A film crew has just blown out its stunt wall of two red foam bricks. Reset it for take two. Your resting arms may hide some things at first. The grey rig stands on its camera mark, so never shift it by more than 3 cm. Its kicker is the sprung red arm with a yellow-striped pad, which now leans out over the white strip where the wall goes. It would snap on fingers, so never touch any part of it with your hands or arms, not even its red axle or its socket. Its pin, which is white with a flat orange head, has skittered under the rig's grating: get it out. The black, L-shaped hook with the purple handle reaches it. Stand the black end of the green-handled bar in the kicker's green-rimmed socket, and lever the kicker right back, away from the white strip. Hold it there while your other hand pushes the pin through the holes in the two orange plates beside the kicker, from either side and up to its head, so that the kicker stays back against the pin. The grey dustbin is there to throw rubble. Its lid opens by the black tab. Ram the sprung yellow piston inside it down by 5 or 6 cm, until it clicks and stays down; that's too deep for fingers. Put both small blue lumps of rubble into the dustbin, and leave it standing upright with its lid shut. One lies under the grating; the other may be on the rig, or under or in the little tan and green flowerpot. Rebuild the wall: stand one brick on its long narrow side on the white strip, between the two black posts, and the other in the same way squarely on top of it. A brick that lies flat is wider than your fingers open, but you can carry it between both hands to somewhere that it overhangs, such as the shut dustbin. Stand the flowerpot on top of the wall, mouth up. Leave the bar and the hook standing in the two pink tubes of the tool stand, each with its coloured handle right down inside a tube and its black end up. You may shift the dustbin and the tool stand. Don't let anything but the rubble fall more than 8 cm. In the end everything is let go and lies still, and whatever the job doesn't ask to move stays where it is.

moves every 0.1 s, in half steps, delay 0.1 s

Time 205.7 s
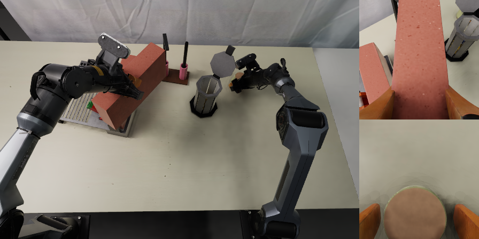C565 R571711389475587543586499551080 L477641345541575552581495442044

L444480562508458501490
L458480548508468501490
L466482541508474499490
L471484535508478499490
L475486533508480499490
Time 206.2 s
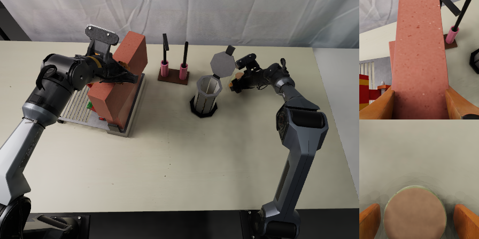C565 R571711389475587543586499551080 L467642355524576560594498466044

L479486530508482501490
L484480524508486499490
L488480521508490499490
L492482519508492499490
L490484519508490499490
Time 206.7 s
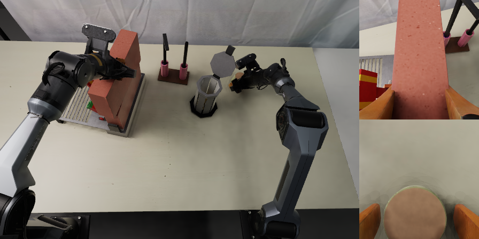C565 R571711389475587543586499551080 L464645358517577561597498475044

L490486521508490499490
L492484519508490499490
L495480515508494499490
L497476512510496499490
L499472510510500499490
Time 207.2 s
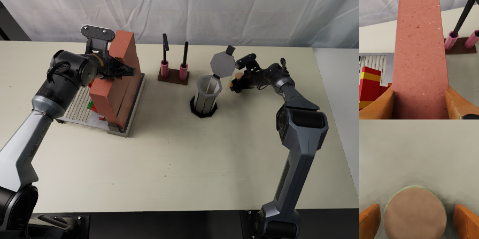C565 R571711389475587543586499551080 L462647360514578561598498480044

L501472510510500499490
L501474508510500499490
L501474508510500499490
L501476508508500499490
L500480504
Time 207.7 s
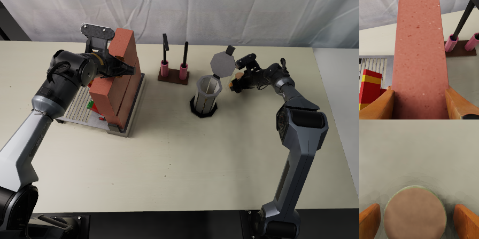C565 R571711389475587543586499551080 L462646361514577563598498480044

L500486502
L500494498
hold
hold
hold
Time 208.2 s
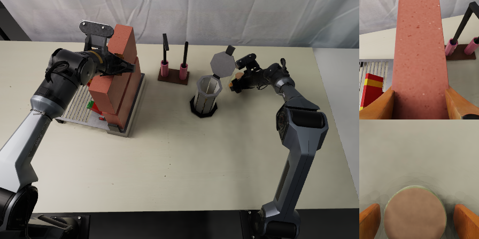C565 R571711389475587543586499551080 L462644362514575564598499481044

hold
hold
hold
R500500500500500500460 L498514498
R500500500500500500460 L498528496
R500500500500500500460 L498532496502500500490
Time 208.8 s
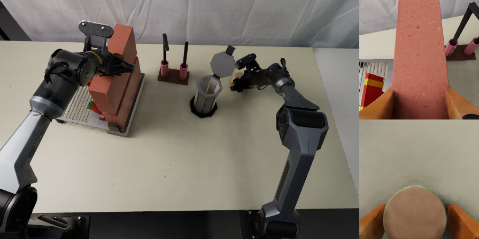C565 R571711389475587543586499551060 L462644361514575565598499480044

R500500500500500500460 L498532498
R500500500500500500460 L500526500
R500500500500500500460 L500522502
L500514500
L500508500
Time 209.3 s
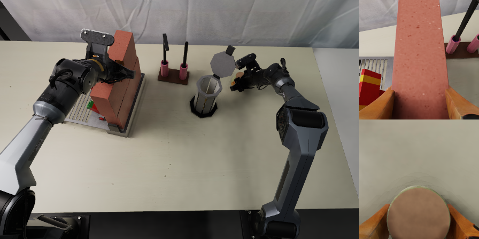C565 R571711389475587543586499551054 L462649361514574565598499481045

R500484500 L500506500
R500470500 L500506498
R498458498 L500506498
R498450498 L500506500
R500452498 L500506500
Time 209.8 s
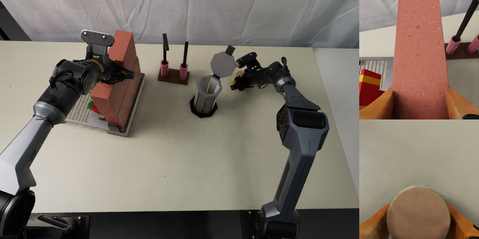C565 R571708389475587543586499551054 L462650361514574566598499481045

R500460498 L500504498
R500472496 L500504498
R500476496 L500504500
R500474496
R500472498
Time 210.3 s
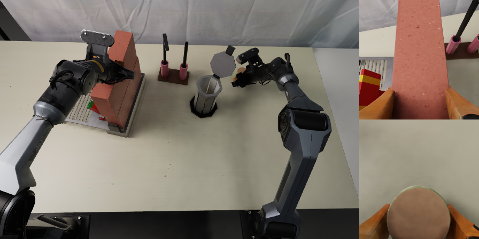C565 R571703389475587543586499551054 L462650361514574566598499481045

R500468498
R500470498
R500478496
R500484498
R500486498
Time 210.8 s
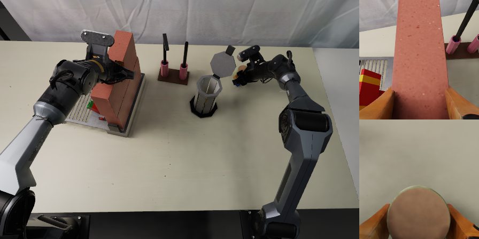C565 R571700390475587543586499551054 L462650361514574566598499481045

R500488498
R500488498
R500490498
R500492498
hold
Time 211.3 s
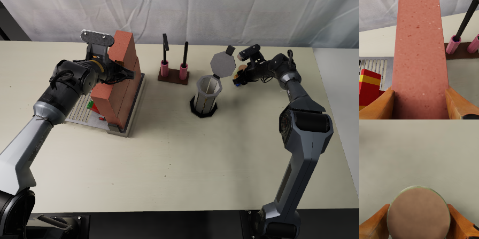C565 R571699389475587543586499552054 L462650361514574566598499481045

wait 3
L500500502
L502498504
L503498506
L505498508
L505500508
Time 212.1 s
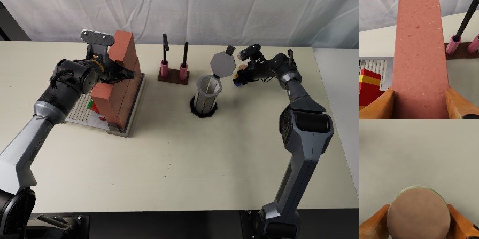C565 R571698389475587543586499552054 L462650361514574566598499481045

L505502508
L505502506
L505500506
L503500506500500500528
L502500504500500500528
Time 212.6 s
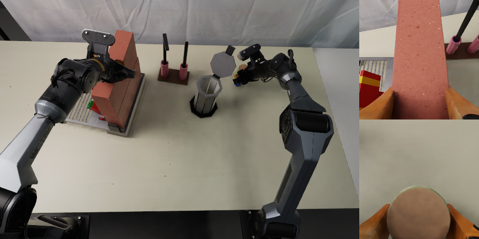C565 R571698389475587543586499552054 L462650362514574565598499481047

L502500502500500500522
hold
L502494500
L502496500
hold
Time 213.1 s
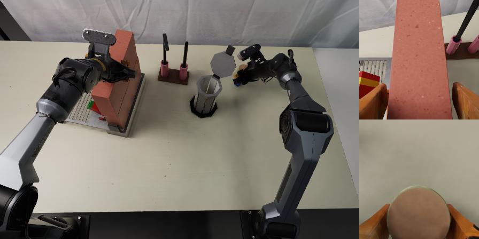C565 R571698389475587543586499552054 L462651363514575565598499481071

R510496497502504496490 L497484486
R522490494505508493490 L493470473
R537478486511518489490 L492454457
R550468481517528484490 L491440449502500498500
R552458473523534484490 L495438444499496490500
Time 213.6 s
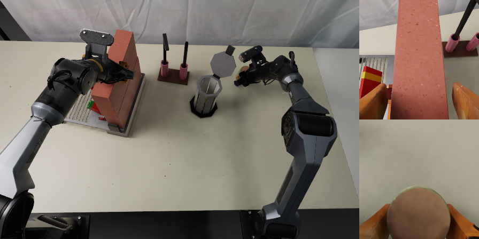C565 R573696386481587545588495547054 L462647359513575565598499481071

R547452467527534485490 L499438444496494482500
R526450459531532491490 L508442441491492471500
R510450455534530495490 L518444438488490463500
R485450451534526501490 L524450439486490459500
R471452451537520507490 L525456441486492459500
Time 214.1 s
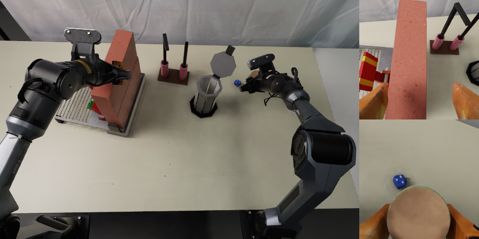C565 R579689377498580560595483526054 L463635349520575563598487485071

R470460463531514507490 L520466452489494467500
R466462463531510511490 L524468454489496467500
R458460462532510515490 L526466453489498467500
R460462464530508517490 L526468457489498469500
R454460464530504523490 L530468455489500467500
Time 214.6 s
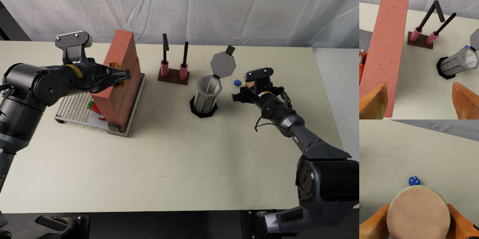C565 R570681365501566575598485512054 L469628338536574557592462491071

R446456465531498525490 L534468455487500465500
R451458471528498521490 L532472459487500469500
R447454471528496523490 L536472458487502467505
R445450467530496523490 L540470458487504465505
R453456472526498524490 L537472462489504469500
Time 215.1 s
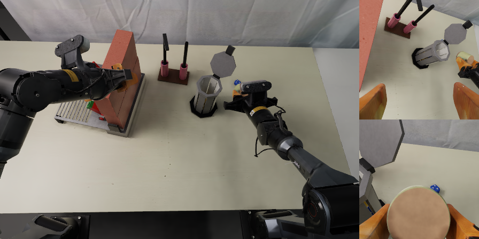C565 R560674356492552585599497511054 L476622330551569551582443496074

R451450474527494526490 L539474462487504469500
R449444473527492528490 L543476462483504467500
R458450478523494526490 L537480466485504471500
R453446474524490524490 L541480466483504469500
R451440471525488526490 L547476463483504467500
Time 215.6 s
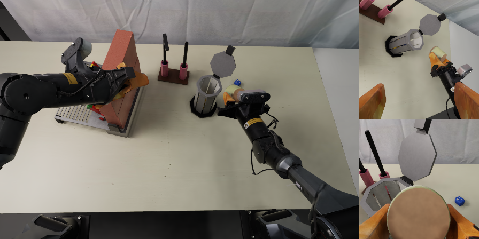C565 R550665350481537591598513515054 L484617324565562545569427501075

R458446476522490522490 L541480468485504471500
R458440476522488524490 L544476472485504469500
R455436472524486524490 L546472474483504465500
R462442476522488522490 L540474478485502469500
R459438474522486522490 L542474478483502469500
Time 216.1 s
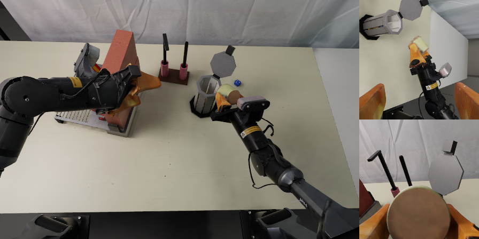C565 R541655344469521593593526525054 L492612319577552537553416509075

R457432470522484524490 L546474478481502468500
R461438474520484522490 L540476482483502471500
R463434469522484522490 L543476484481500472505
R461428466522482522490 L545476484479500470505
R465434469520484520490 L541480486479500474500
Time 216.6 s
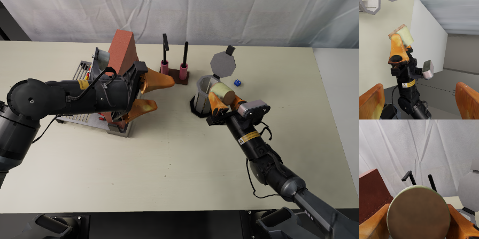C565 R533643338458504591585535538054 L500607315586541531537409518079

R467430467522482520490 L539482488478500476500
R466426463522482522490 L539484490478500476500
R469428465522482520490 L535486491480500478500
R470426463522482520490 L527488493484500481500
R470420459524480522490 L522492496487500485500
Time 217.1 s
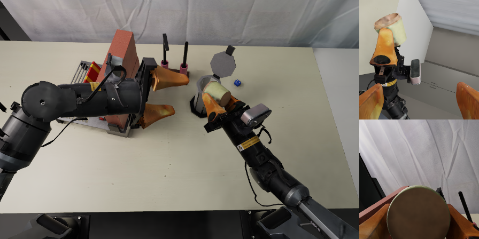C565 R526631331448488585575541552054 L508603312591531526523407530080

R472422460522480520490 L518496498487500489500
R474420458524480520490 L512500501491500493500
R478424460522482518490 L508502501493500495500
R480430464520484516490 L504500502
R485442469517488514490 L504502502
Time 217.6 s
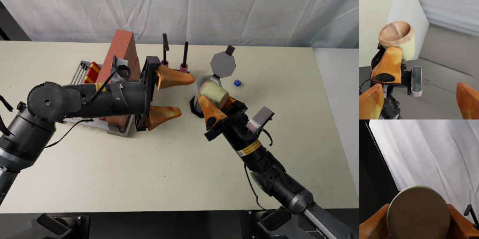C565 R522620324441473576564543564054 L510602311593528524519408534080

R488450475515490511490 L502502504
R490456479513492509490 L502502504
R494460480511492509490 L502502502
R494464482511492509490
R495472488509494507490
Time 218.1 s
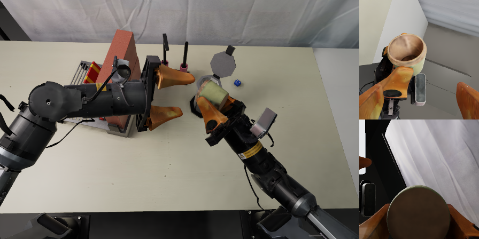C565 R519612319438465570556542571054 L511602312593527524517408536080

R495472488511496505490
R495472488511496505490
R495470486511494507490
R495468486511494507490
R497474488509496505490
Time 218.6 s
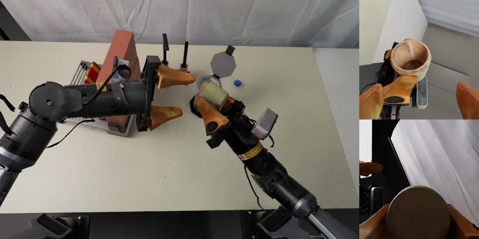C565 R519610317437461567553542574054 L511602312593527524517408536080

R497478492508498503490
R497482494506498503490
R498484496506498503490
R498484496506500503490
R500484498506500503490
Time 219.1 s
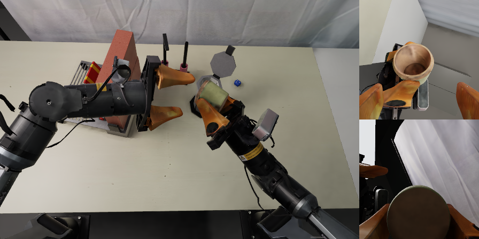C565 R518608316437460566552542575054 L511602312593527524517408536080

R500488500
R500494502
hold
R500502504
R500504504
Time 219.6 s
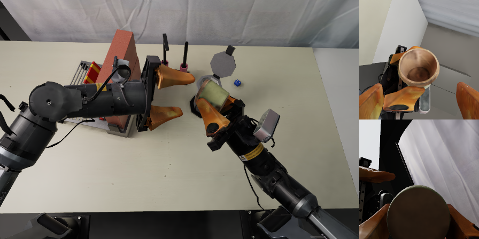C565 R518606315437457564551540576054 L511602312593527524517408536080

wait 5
L517508508
L534514515502498500500
L529512513
L529508513
L527508511
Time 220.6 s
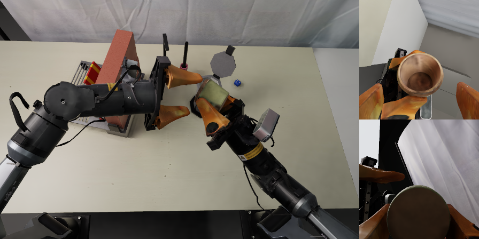C565 R518606315437457565551540576054 L515604313593527525517408536080

L529506509
L525502508
L519498506
L516496504
L516496504
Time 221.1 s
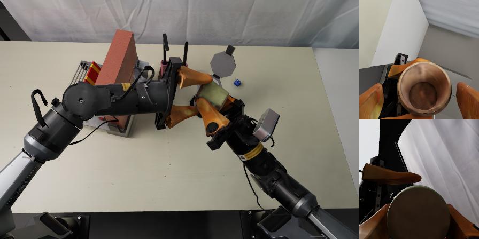C565 R518606315437457565551540576054 L520607315593527525517409537080

L516496504
L516496504
L510494503
L504494502
L502492500504500502460
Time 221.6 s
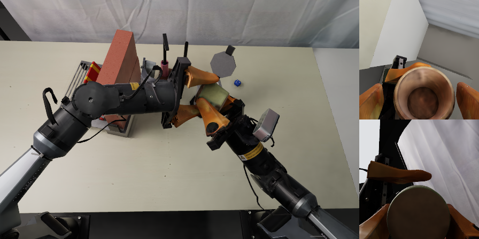C565 R518606315437457565551540576054 L523608316593527525517408537080

L500492500502500502460
L500492498502500502460
L500498498502500502460
L500498498502500500460
L500498498502502500460
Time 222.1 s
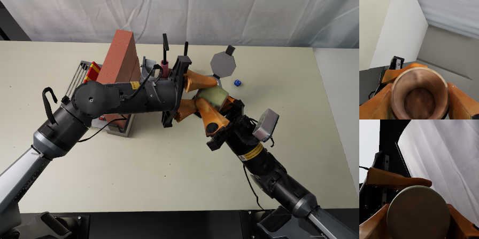C565 R518606315437457565551540576054 L523607316593527525517408536055

hold
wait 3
R500498500500500500525
R500500500500500500525
R500500500500500500520
hold
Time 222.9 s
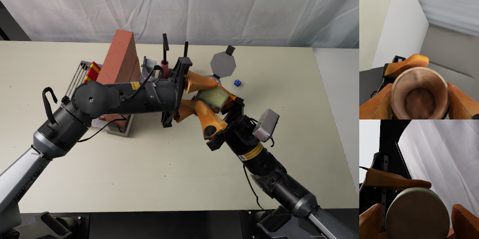C565 R518606315437457565551540576076 L523607316593528524518408534055

hold
hold
hold
R513510487
R528520473
R542534460
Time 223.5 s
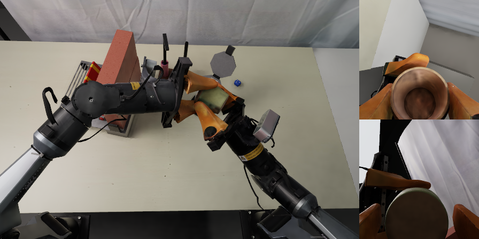C565 R519607314437457565552540576078 L523607316593528524518408535055

R549542449498498498500
R546548453496498498500 L491504509505498506490
R541550462 L483512516507498511490
R530550481494500497494 L465526529516498521490
R523544490493500495494 L450538543523496530490
